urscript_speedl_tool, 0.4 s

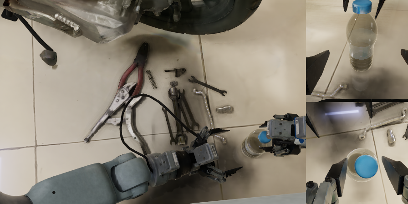R 271 1045 211, -42 90 11, 4 -11 99, 51. L 208 1076 188, 89 36 28, 30 0 -95, 95. Camera 1202, 0 96 28, 100 0 0

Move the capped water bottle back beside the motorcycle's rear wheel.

speedl(in_tool([-0.002, 0.000, -0.001, -0.10, 0.20, 0.20]), a=5) # right
rq_move(124) # right
speedl(in_tool([0.048, -0.005, -0.040, -0.01, 0.01, 0.00]), a=5) # left
rq_move(2) # left
